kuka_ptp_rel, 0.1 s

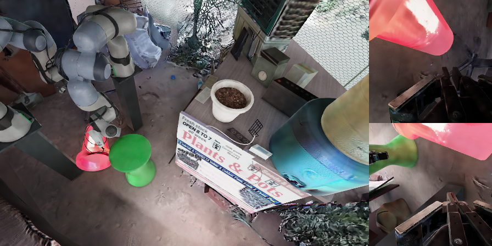R joints 118 79 12 -88 -63 126 95, -226 83 434, 60 9 -79, -80 12 -59, 0. L joints -56 83 -6 -105 -59 149 -85, 41 18 373, -65 2 -76, -76 4 65, 13. Camera 868 -156 1540, -30 47 -83, 75 66 10

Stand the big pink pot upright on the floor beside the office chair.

R: GRIP(15.0)
L: PTP_REL {A1 0.66, A2 -2.29, A3 0.27, A4 -2.23, A5 -0.03, A6 -0.38, A7 0.20}
L: GRIP(40.0)
